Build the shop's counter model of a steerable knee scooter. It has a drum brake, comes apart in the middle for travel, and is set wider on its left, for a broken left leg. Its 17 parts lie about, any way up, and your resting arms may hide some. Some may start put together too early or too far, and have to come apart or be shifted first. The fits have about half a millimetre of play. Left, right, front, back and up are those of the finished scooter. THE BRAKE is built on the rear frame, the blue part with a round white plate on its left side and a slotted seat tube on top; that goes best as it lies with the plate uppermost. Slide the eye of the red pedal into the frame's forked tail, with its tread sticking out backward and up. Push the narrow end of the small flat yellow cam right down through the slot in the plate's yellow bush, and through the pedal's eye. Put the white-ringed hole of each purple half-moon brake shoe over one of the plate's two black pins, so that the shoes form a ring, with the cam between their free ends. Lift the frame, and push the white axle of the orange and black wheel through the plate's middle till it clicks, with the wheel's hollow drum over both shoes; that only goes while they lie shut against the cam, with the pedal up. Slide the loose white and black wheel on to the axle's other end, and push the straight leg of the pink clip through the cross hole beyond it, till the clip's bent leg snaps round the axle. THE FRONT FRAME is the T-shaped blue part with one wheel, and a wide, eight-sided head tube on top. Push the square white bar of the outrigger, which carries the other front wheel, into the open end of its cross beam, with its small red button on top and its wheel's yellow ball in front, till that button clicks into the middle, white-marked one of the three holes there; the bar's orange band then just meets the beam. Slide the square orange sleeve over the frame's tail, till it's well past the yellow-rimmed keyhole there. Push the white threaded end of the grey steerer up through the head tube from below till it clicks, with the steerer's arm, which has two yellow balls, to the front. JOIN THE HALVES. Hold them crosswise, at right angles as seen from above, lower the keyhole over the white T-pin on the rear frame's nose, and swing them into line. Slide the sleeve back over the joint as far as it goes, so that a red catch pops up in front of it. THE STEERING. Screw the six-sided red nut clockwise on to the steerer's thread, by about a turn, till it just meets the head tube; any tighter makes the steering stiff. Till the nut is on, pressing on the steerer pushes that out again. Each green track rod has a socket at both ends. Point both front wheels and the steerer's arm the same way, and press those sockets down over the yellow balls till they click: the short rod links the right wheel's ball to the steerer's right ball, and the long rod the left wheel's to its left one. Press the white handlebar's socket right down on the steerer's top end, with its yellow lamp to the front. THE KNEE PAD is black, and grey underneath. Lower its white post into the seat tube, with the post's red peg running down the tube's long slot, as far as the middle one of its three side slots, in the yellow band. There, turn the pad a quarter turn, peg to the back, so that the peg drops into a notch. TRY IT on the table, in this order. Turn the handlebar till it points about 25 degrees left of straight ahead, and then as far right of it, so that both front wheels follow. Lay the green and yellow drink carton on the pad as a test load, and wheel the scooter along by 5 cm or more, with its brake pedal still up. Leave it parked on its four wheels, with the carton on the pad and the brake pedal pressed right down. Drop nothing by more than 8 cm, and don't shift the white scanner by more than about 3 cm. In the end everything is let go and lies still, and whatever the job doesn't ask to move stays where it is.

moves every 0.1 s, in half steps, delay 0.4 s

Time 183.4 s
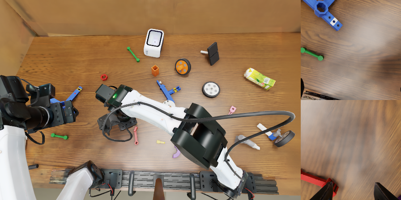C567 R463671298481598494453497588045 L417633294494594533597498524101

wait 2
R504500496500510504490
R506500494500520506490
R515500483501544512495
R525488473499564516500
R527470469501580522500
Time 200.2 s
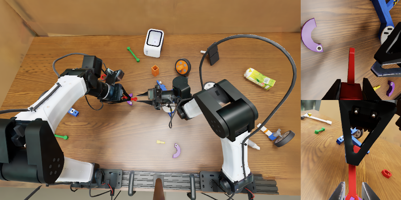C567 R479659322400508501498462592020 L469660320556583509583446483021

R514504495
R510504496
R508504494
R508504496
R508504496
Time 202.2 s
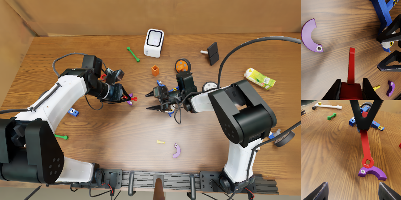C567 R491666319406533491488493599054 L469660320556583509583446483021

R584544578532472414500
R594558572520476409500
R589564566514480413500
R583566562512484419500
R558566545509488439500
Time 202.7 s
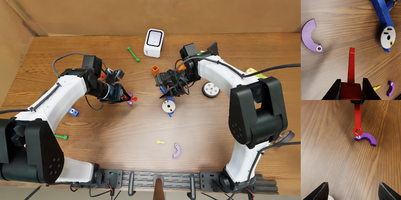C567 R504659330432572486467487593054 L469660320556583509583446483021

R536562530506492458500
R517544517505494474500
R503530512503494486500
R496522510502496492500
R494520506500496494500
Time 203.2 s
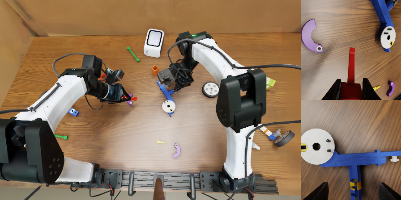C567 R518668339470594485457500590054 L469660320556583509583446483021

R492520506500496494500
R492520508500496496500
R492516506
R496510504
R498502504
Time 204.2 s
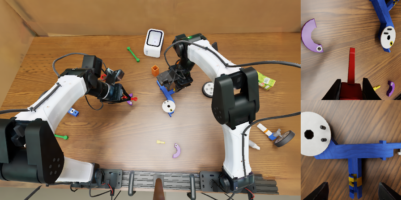C567 R519671340476596485455502589054 L469660320556583509583446483021

R498522500506496500491
R500522496504496498495
R505528482
R505524484
R505526486498498498500
R505528486
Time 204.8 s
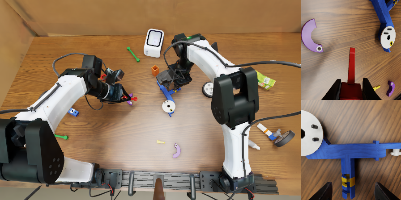C567 R518673341476596488453499588047 L469660320556583509583446483021

R503526484
R503526482
R503528482
R505526480
R505520482494500498500
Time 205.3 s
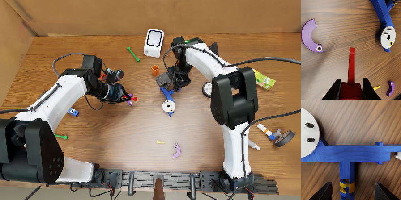C567 R518676342476597490452498588047 L469660320556583509583446483021

R505518484
R505516484
R505516484
R507516484
R505510488
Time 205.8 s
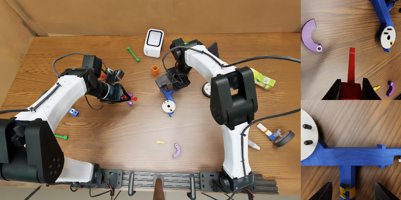C567 R517677341476597490452497588047 L469660320556583509583446483021

R502506494
hold
hold
hold
hold
hold
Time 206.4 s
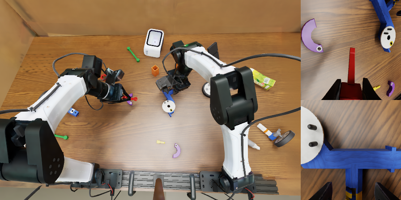C567 R518679339477596488452500588047 L469660320556583509583446483021

R500506500
R498512498
R498514496
R496516496
R494518496
R494520496
R498514494
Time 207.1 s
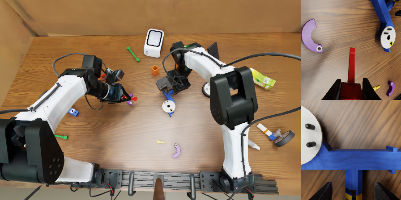C567 R518680339477597488452499588047 L469660320556583509583446483021

R500508496
hold
hold
hold
R498500500500502498460
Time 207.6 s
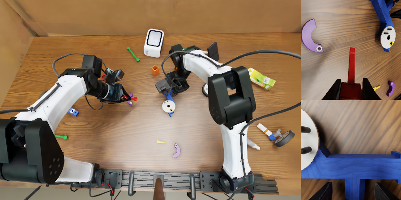C567 R517683339477596488451499587047 L469660320556583509583446483021

R498502500500502498460
R500500500500502498477
R500500500500502500481
R500500500500502500480
R500500500500502500480
hold
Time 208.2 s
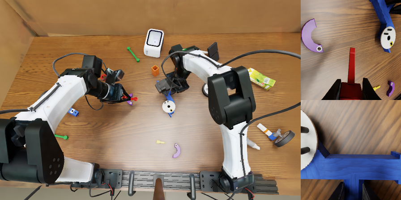C567 R517683339477597488451499587020 L469660320556583509583446483021

hold
hold
hold
hold
R504486500500502500490
R504472500498504500490
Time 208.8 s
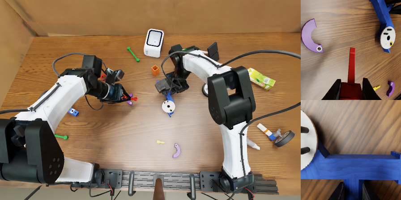C567 R517683339477597488452499588020 L469660320556583509583446483021

R518442505496522502490
R533414512496538506490
R547390524496560510490 L510498498504490494490
R560372541501576516490 L522494495508482490490
R562360547503586522490 L545490480509462476490
R558358545501588524490 L568492463506448464490
R552364540499586524490 L580492450502436454490
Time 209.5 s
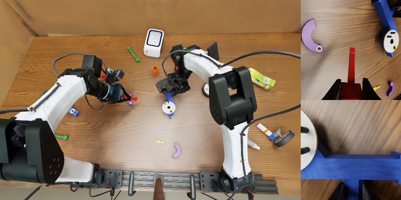C567 R521680336477596483465508593020 L469659321556582511582446482021

R548368538499584522490 L581496446495426448490
R534382534503568520490 L574506450489420446490
R524394531507552518490 L560518461485412447490
R507414526511532515490 L549524474487406447490
R499428520513516513490 L537524486491400448490
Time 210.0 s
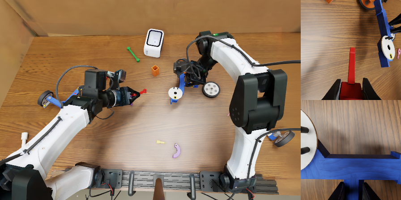C567 R536664341466594493520514597020 L485650320567558546571432483021

R497434516515508511490 L526524497496394452490
R497434516516504509490 L514530503500392454490
R499434516516502509490 L503526512504394460490
R499436514516500509490 L501510522510398461490
R499444516516500507490 L493496530513418469490
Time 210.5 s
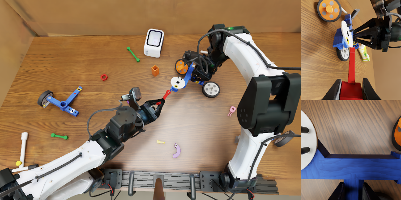C567 R539659343462593498541519589020 L510643309563527573540408499021

R498464510510500506490 L483502531509438480490
R498488504 L469510522504458494490
L475514511502474498490
R502506500 L480516503500482500490
R502506500 L486520501498488502490
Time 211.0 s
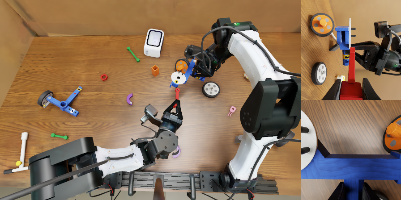C567 R539650345459591505542513590020 L519643312528511595514401507021

R500506500 L490520500498490504490
R500506500 L490522498498492504490
R500506500 L492518498498494504490
R500506500 L494510498
R500506500 L496506500
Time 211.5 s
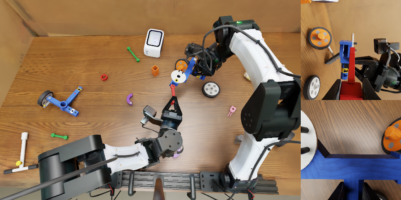C567 R539650345458591505542514590020 L516642313519509598511401507021

R500506500 L498504500
R500506500 L500504500
R500506500
R500506500
R500506500
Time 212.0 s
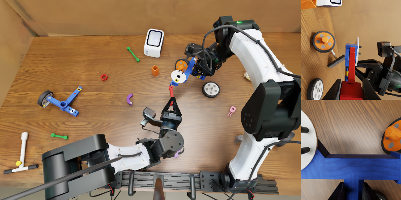C567 R539650345458591505541514590020 L515644313516510598512401508021

R500506500
R500506500
R500504500
R500504500
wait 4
L502502500
L504504500498500498490
L510504504
L514500507496500496490
L514496507498502494490
L512490509500502492490
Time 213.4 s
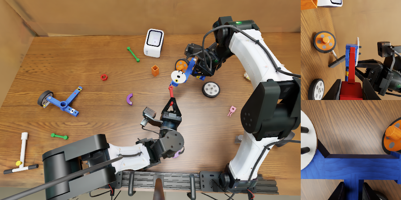C567 R539650345458591505541514590020 L515645313516510598513401508021

L513490511502502494490
L513490511502502494490
L511490512
L506490510
L504488510
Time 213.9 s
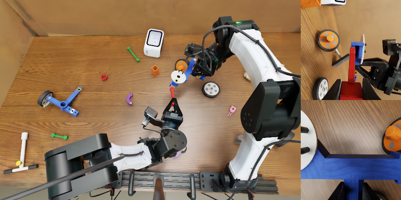C567 R539650345458591505541514590020 L517646313517513598514402510020

L502488510
L500488510
L500488510
L500490506
L502494504
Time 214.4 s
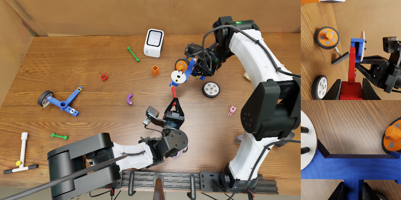C567 R539650345458591505541514590020 L518646313518513598514401510020

L500496502
hold
hold
hold
L500500502
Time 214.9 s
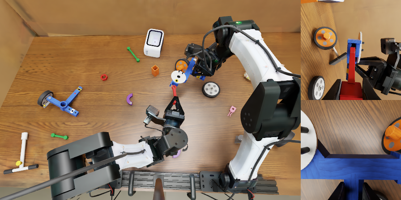C567 R539650345458591505541514590020 L518645315518512598512401510020

L502500504
L502500506
L504502506
L504504506
L504506506
L506506508
L504506508
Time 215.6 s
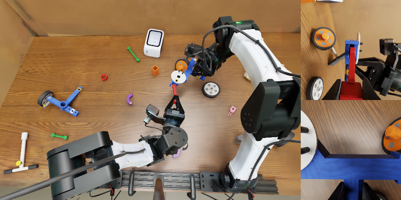C567 R539650345458591505541514590020 L518644315518511598511401509020

L504504510
R496500498 L504504510
R496500498 L502504510
R496500498 L502504508
R496500498 L500504506
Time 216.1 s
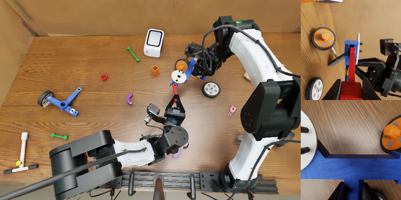C567 R539650345460591505542513590020 L519645316518511598512401509020

R496500498 L500502506
R496500498 L500502506
R496500498 L500502506
R496500496 L500502504
R496500496
R496500496
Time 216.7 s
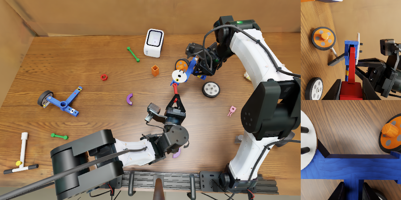C567 R540650346460591506543513590020 L519645317518511598512401509020

R496500494
R496500494 L488502495500498502490
R496500496 L475502489498496502490
R496500496 L473502485
R496500496 L471502479
L471500473
R504502502 L470502469
R508504502 L470504465
R510504502 L472504469
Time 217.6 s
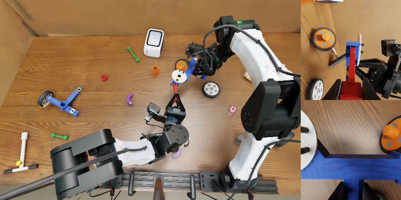C567 R539650345457590505541514590020 L519645317518512598512401510020

R510504502 L481504473
R510502502 L489502477500498500490
R508502502 L497496480502500498490
R508502502 L497496480
R506502502 L497498480
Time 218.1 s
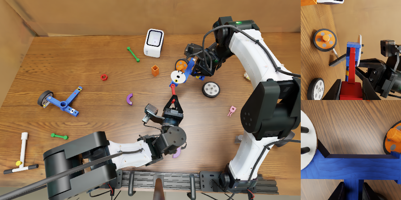C567 R538650344457590504540515590020 L517645315518513598513401510020

R504500502 L497500480
L497500480
L497500480
L495500480
L493500484
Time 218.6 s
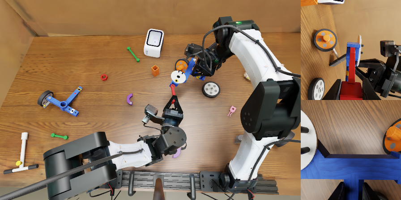C567 R539650344458591504541515590020 L517645315518512598512401510020

L490500490
L492498496
L496494498
L498494498
L500494498
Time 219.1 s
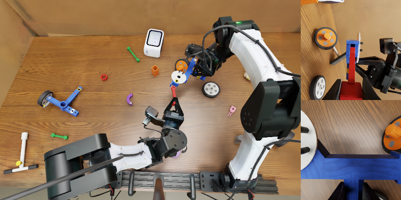C567 R539651345459591505542514590020 L517645313518512598513401510020

hold
hold
hold
hold
L502502502498500498490
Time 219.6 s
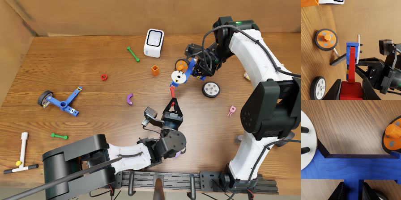C567 R539651345459591505542514590020 L516645313517512598513401509020

L504506504
L506506510
L511504514
L513504515
L517504515500504500490
L519504517
L517506517
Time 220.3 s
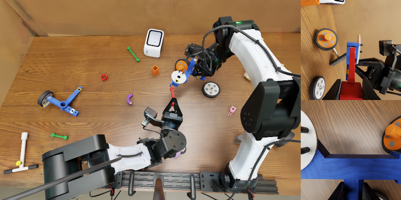C567 R539651345459591505542514590020 L516645313517512598511401510020

L515508515
L515506513
L515506513
L510506510
L506504506
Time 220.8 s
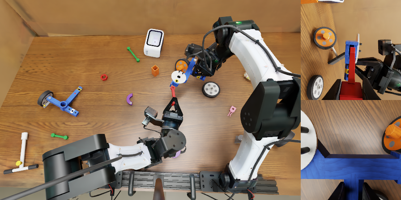C567 R539651345459591505542514590020 L517644313518511598510401510020

L502502504
hold
hold
hold
hold
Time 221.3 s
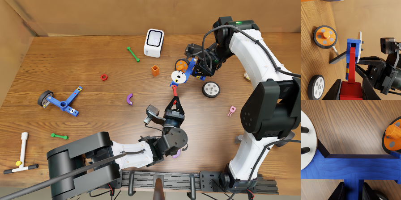C567 R539651344459591505541514590020 L519645315519512597511401510020

L496500496
L492500492498498500490
L488500493
L486498491498496498490
L490492496
L494490502502498496490
L494488500
L496490502
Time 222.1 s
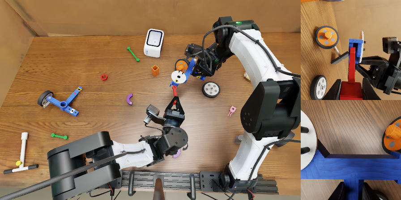C567 R539651345459591505541514590020 L519646315519513597513402511020

L496494502
L496494502
L498494502
L498494500
L498494500
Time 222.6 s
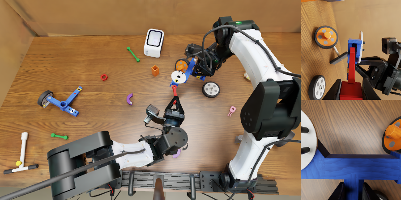C567 R539651345458591505541514590020 L518646315519512597512401510020

L498496500
L498496500
L498496500
L498496500
L498496500
L498496500
L498496500
L498496500
L498496500
L498496500
L498496500
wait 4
L500502502
L500502504
L502502506
L504502506
L508502506
L510504508
L510504508
